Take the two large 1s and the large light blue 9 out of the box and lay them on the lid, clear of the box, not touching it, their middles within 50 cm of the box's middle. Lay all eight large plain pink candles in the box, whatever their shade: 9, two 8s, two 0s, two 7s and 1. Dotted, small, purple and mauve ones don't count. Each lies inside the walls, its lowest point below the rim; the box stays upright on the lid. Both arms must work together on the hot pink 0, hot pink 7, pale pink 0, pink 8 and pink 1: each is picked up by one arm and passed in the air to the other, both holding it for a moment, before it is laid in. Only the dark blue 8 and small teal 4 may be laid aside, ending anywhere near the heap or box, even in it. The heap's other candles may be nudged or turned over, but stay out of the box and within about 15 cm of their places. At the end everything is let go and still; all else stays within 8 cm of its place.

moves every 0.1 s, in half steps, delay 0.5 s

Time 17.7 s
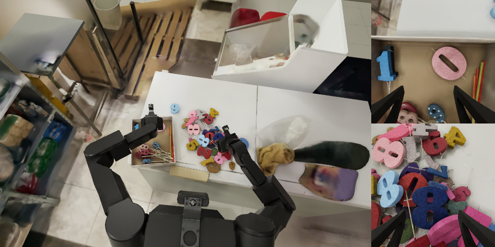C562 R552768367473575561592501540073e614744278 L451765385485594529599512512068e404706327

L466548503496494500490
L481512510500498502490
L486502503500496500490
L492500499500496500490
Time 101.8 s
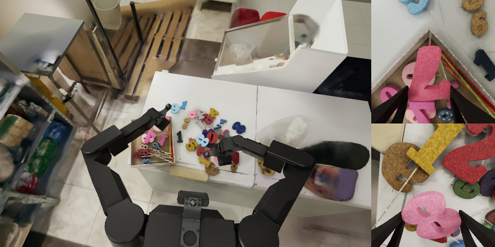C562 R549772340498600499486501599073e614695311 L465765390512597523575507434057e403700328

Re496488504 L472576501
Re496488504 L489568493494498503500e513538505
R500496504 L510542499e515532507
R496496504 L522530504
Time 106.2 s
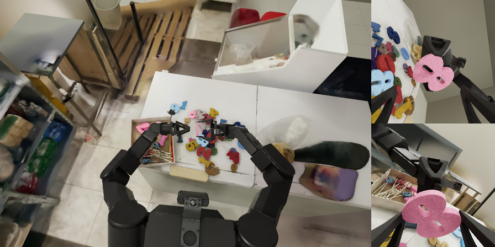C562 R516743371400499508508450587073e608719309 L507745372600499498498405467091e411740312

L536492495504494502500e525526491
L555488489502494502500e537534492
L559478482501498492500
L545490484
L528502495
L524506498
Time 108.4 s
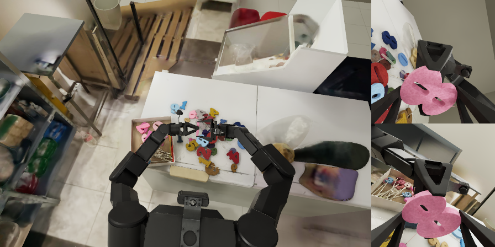C562 R516742371400499508508451587073e608718309 L519743372600500503501406465074e420746312

R508502499500500500510
R518500498
R544502496498504498500 L490500501
R566504494494508497500 L482500500e497510488
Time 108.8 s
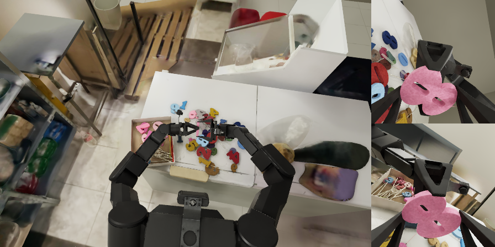C562 R516742371400499508508451587074e608718309 L519743372600500503501406465074e420746312

R582508492479524490500 L460506506497496510500e476502482
R579506488466538485500 L441510516494488519500
R564502478466538485500 L426510521491484535500
R548500475466538485500 L405518535487476552500
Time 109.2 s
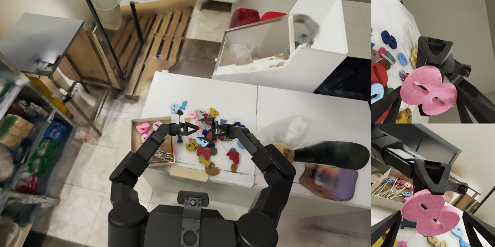C562 R518742371400499509509451586085e610718307 L519743371600500502501406465074e420747312

R534496477467536487500 L406512541488474557500
R530498475467536487500 L423502534489480555500
R534500479464538485500e528498453 L432508527487482555500e470440527
R532498475464536485500e522498460 L427514531487478555500e481440530
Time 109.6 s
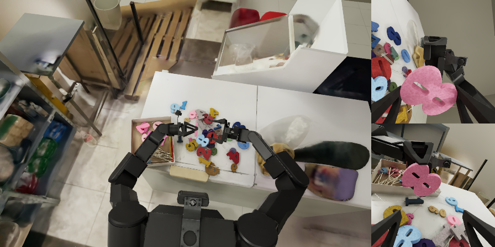C562 R535746372406512531525466591085e620716297 L515745371600508504509405472074e417746310

R528494477467538489500 L425510533487478554500
R528494479467538487500 L421514534486478558500
R528496479467536487500 L419514538483476556500
R526496479467536487500 L418518540483476556500
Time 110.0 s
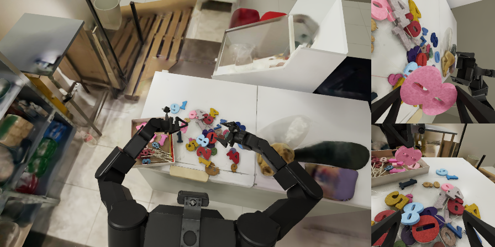C562 R546748371423535553552487584085e629715286 L499750379587547517549413490074e406735314

R529492485466538485500 L414526543482474558500
R529488487468538485500 L416526542482474558500
R523484494469536487500 L420542542482474558500
R515494492467534487500 L431558539481474556500
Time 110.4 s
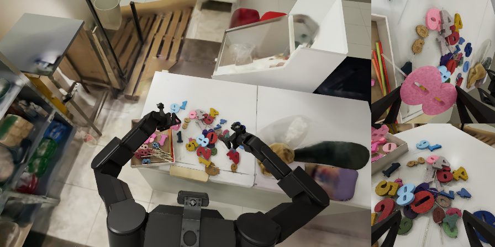C562 R557751368447559561576501565085e632714280 L487753384560578520578438509074e406722322

R510498495471532489500 L448578527486480540500e563498530
R512498499475530488500e476490547 L460586520492486525500
R506498501481520492500 L471570507495490509500
R501498508489510495500 L480554500496494504500
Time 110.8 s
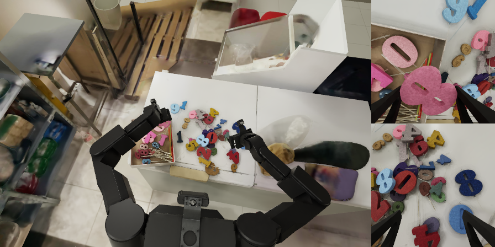C562 R569753365476581554594505534085e632712282 L470758390521596515592475529074e411707331

R499498508496504496500 L488530503
R497498510e498474516 L492522505
R491498509e498476516 L494514505
R497494506 L492508503
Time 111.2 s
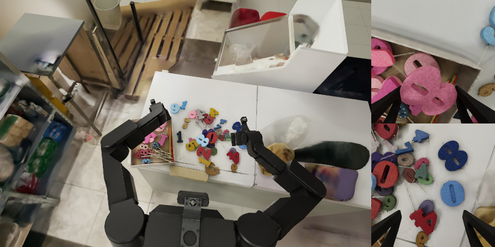C562 R574754362494593537599502510085e629710288 L464771394498600509592499539074e421705337

R501496506 L492502505
R501496506 L492500505
R498498504 L492500505500498500514
R498498504 L494500503500498500510
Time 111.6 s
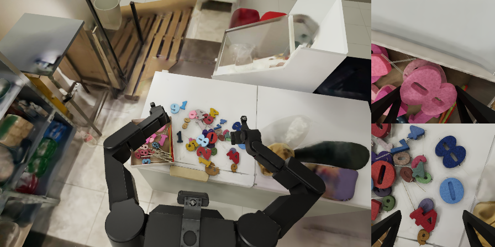C562 R574754362497594533600501507085e628708291 L462777394496600507592501540074e423709336

L496490502500498500506
Re501480506 L498480500
Re503478506 L502452502502502500500
L507422507504504502500
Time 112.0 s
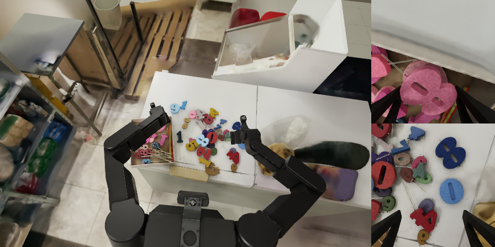C562 R574753362497594534600500507085e628706292 L462777394496600507592501540075e423709336

R506500497 L546416516514516503495
R504502498 L578432520520526504495
L606468514520532504490
Re502480504 L636488511522540504490
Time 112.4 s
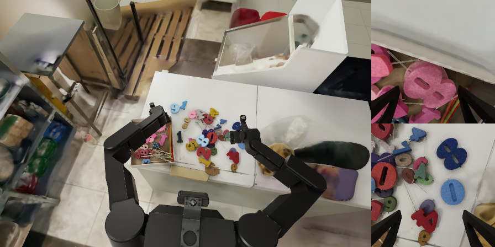C562 R573753363497594534600501507085e628705293 L462776394496600506591501542083e423708336

Re502478504 L640494510522540504490
R502496500 L626496512520536504490
L618498515521532506490
L614500519523530506490
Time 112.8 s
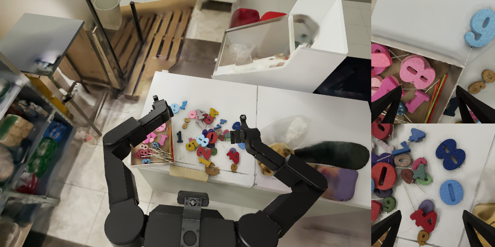C562 R574753363497594534600500507085e628703293 L470763398496599516594499534076e426701339

L595522525517526504490e576526499
L571542531513520505490e572534493
L528560521500504502490
Re500484504 L496550517498496502490
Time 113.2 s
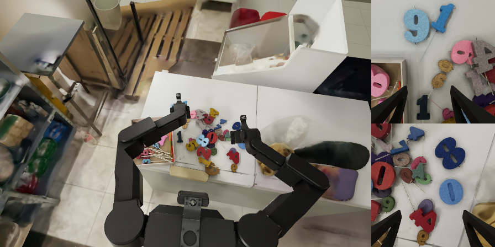C562 R574754363498594534600500507085e628701294 L497760402501594533600497507059e441703342

Re500486504 L485520515500496500490
R504498500 L491508507498496500490
L498504500498498500490
L500502498498500500490
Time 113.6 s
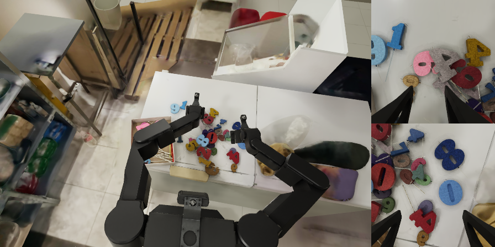C562 R574753363498594534600500506085e628701294 L517764407506589544599500487043e455707342

L502502498500500500490
L502500498500500500490
L502502496498502500492
L502502498500502500495
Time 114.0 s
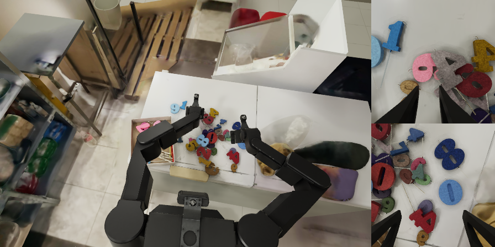C562 R574753363498594534600500506085e628699294 L515768409504589544599501489026e458709342

hold
hold
L498502500500500500505
L498500500500500500505
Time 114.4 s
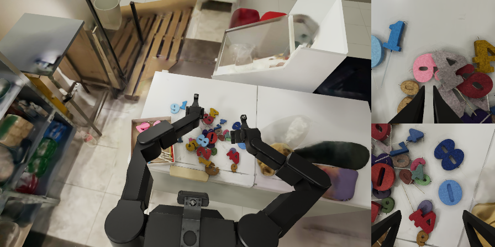C562 R574753363498594534600500506085e628699294 L515768409504589544599501490009e458709342

L498510502500500500505
L499518506
L499536512498502500500
L500548518
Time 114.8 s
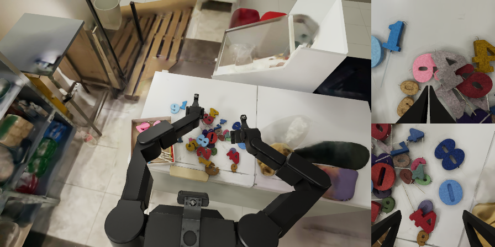C562 R574753363498594534600500506085e628699294 L515768409504589544599501489002e458709342

L498542516
L495530513
L495518511
L497516510
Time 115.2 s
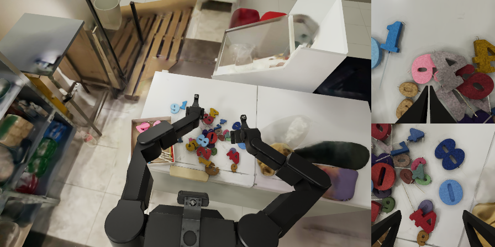C562 R574753363498594534600500506085e628699294 L516770410505589545599501487002e458710341

L500512504
L502506500
L504502500500500498540
L504500500500500498540
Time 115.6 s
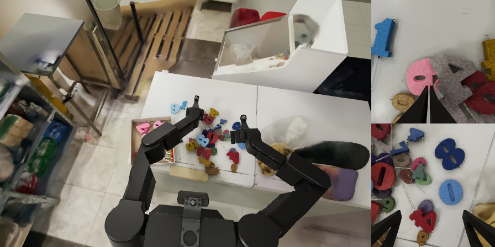C562 R574753363498594534600500506085e628699294 L516777413505590544599501487002e463712341

L502500500500500498540
L504502500500500498540
L504502500500500500535
L502500502500500500519
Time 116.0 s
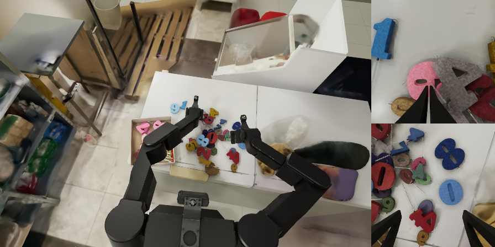C562 R574753363498594534600500506085e628699294 L515779413504590544599502487009e464712340

L504500502500500500506
hold
hold
hold
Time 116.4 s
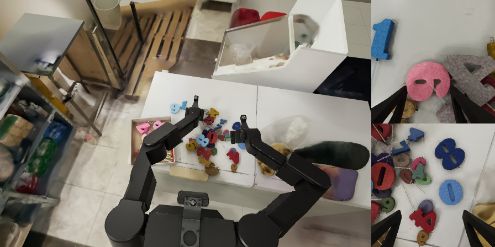C562 R574753363498594534600500506085e628699294 L516779414505590544599501487069e464712340

L502496502
L502496502
hold
hold
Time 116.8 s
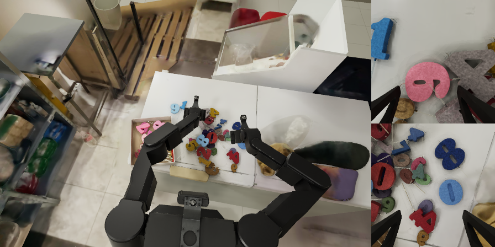C562 R574753363498594534600500506085e628699294 L516779414505590544599501488081e465712340

hold
hold
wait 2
L496508502
L496516502
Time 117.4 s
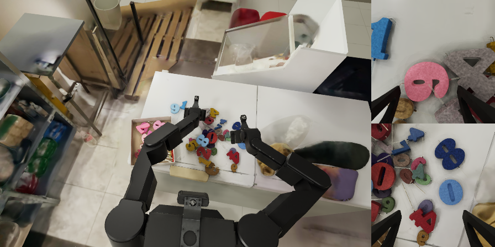C562 R574753363498594534600500506085e628699294 L516779413505590544599501487081e465712340

L494520503
L496524498
L496520496
L497514494
L498508496
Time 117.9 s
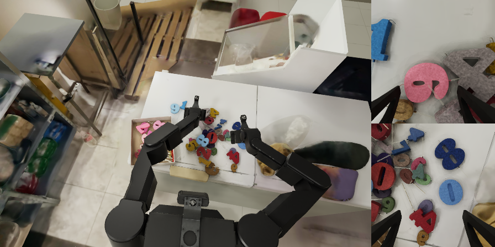C562 R574753363498594534600500506085e628699294 L516779414505589545599501487081e465712340

L500506496
L500506496498500500495
L500506496498500500495
L500506498498500500490
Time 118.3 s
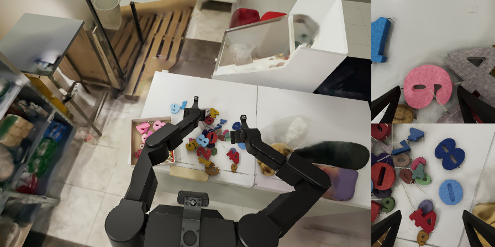C562 R574753363498594534600500506085e628699294 L516782415505589545599501487081e466713340

L500506498498500500490
L500502498500500500490
L500500498500500500490
L494496497500500500490
L486492497500500500495
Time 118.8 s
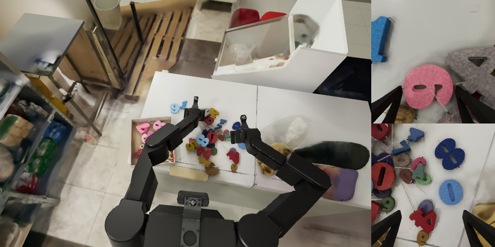C562 R574753363498594534600500506085e628699294 L516782415505589544599501487075e466713340

L477484494500502500495
L459480496502500500495
L421480494502500502505
L404480483
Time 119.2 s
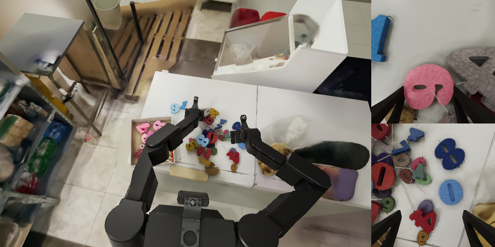C562 R574753363498594534600500506085e628699294 L516782414504590544599501488065e466713340

L409464477
L427448471
L464448477506506501500
L485454487506506501500
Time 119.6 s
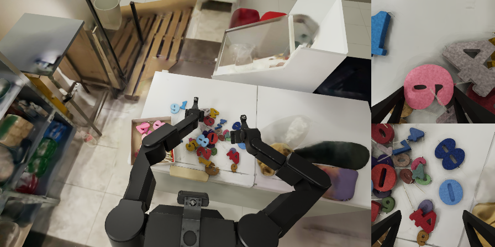C562 R574753363498594534600500506085e628699294 L514780412506590543599499487065e460714340

L492468499504504502500
L487478507506502501500e486496499
L479488510e486500497
L479492508
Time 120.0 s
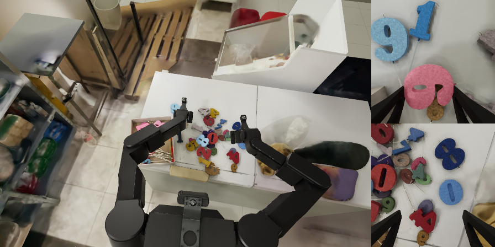C562 R574753363498594534600500506085e628699294 L498775407505591542599499489065e442713340

L482496504
L482496504
L484498506
L492498503
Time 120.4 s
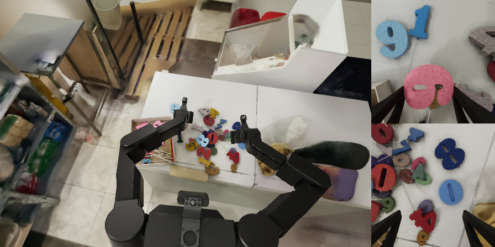C562 R574753363498594534600500506085e628699294 L499771405507590544599499487065e439712340

hold
hold
hold
hold
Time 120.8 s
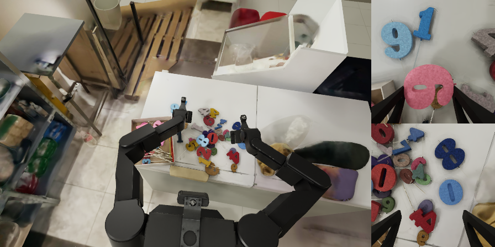C562 R574753363498594534600500506085e628699294 L497770405506590544599500487065e438712339

L489496495
L479494488
L453490472
L436488458
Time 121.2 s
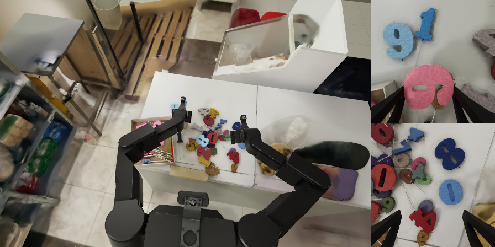C562 R574753363498594534600500506085e628699294 L497770406506589544599500487065e437712339

L420484444
L416478438500502500500
L417474434
L417474434e404500445
L417474434500502498500e406502439
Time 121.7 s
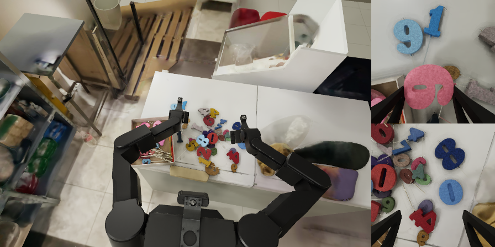C562 R574753363498594534600500506085e628699294 L491768402505589545599500488065e430712337

L417480432
L419496436
L420512438500500498500
L449550453
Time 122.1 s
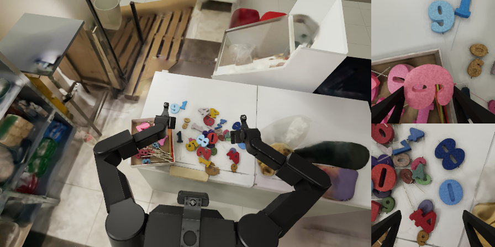C562 R574753363498594534600500506085e628699294 L472764392504589545599501489065e410710330

L477570472
L501562490
L502548498e510534495
L507530505e512528499
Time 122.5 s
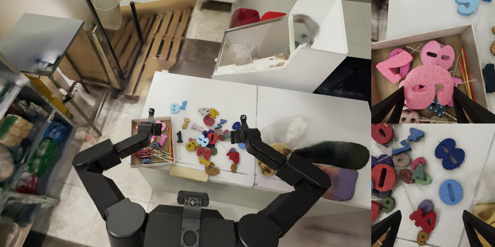C562 R574753363498594534600500506085e628699294 L454762380504589545599501489065e393709317

L513526505
L516518502
L515510505
L515506505
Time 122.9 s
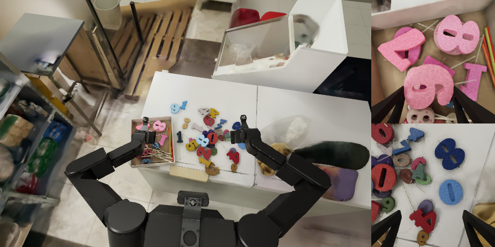C562 R574753363498594534600500506085e628699294 L447772374504589544599501489065e387713310

L517506504
L512504501500500498514
L506502499500500498510
L500492500498500500506
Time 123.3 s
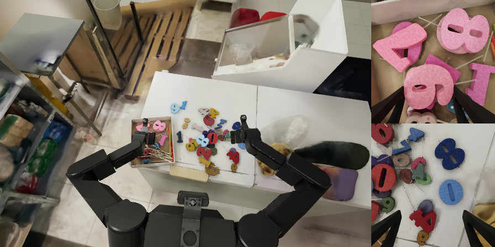C562 R574753363498594534600500506085e628699294 L446775374503590544599501489065e388715309

L500484500
L500458500
L502432500
L508408479
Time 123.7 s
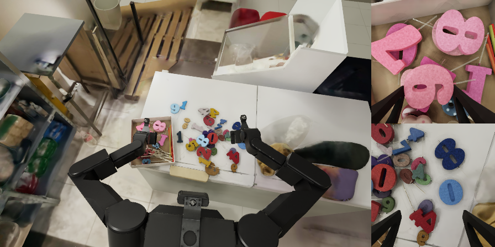C562 R574753363498594534600500506085e628699294 L448776375505590544599500489072e389716310

L510398457
L506408439506504499500
L507428431506504501500
L508458439
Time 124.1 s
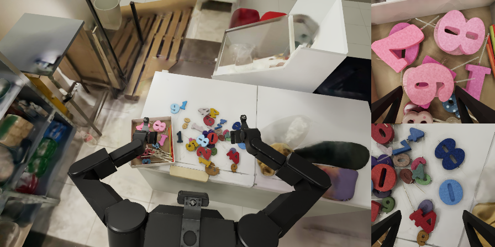C562 R574753363498594534600500506085e628699294 L448773374504591542600500490075e389714310

L508472457500506502500
L496484480
L491490491
L487494495
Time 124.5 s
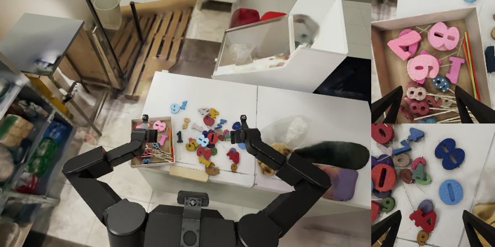C562 R574753363498594534600500506085e628699294 L451756368505590544600499492075e386708311

L487494495
L487494495
L487494495
L492496497
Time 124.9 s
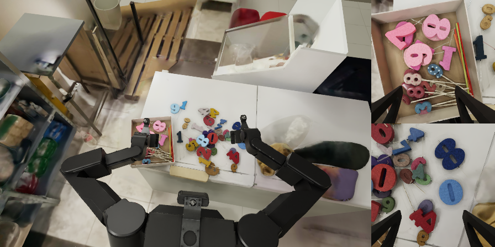C562 R574753363498594534600500506085e628699294 L454752361506590543599498489075e386706311

hold
hold
hold
hold
hold
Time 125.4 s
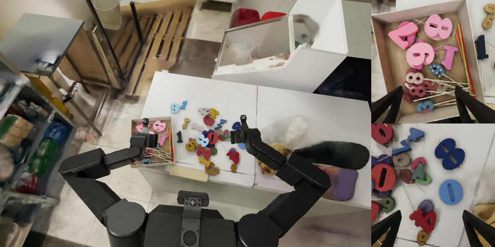C562 R574753363498594534600500506085e628699294 L452751361505590544599499489075e385705310

hold
hold
hold
hold
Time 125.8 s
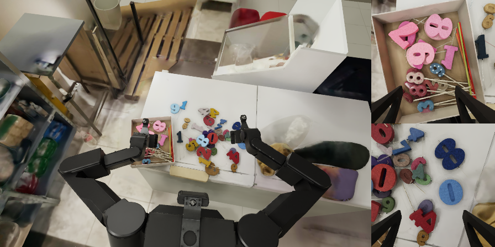C562 R574753363498594534600500506085e628699294 L452751360505590544599500489075e385704310

hold
hold
hold
hold
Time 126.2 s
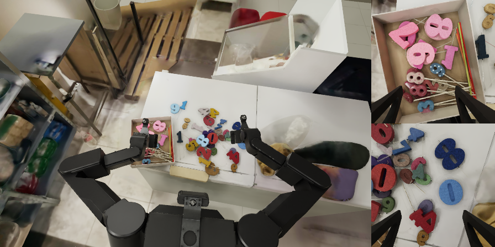C562 R574753363498594534600500506085e628699294 L452751360505590544599500489075e385704310

hold
hold
hold
hold
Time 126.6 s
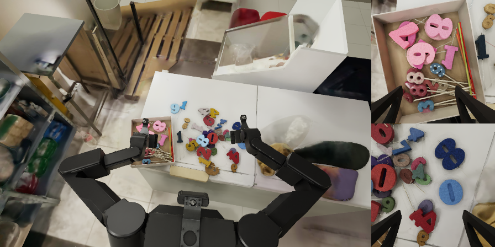C562 R574753363498594534600500506085e628699294 L452751360505590544599500489075e385704310

done
